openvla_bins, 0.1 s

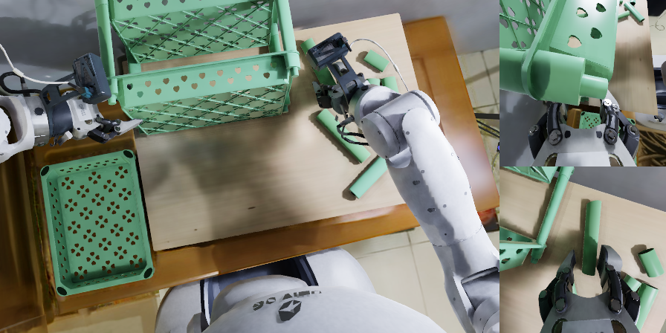R 152 -172 930, -35 -44 83, 85 -51 9, 41. L -203 -103 800, 79 -21 57, 35 93 -14, 54. Camera 1153, 0 -15 -99

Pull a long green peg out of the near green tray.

128 128 127 129 128 128 93 128 128 128 128 128 128 26
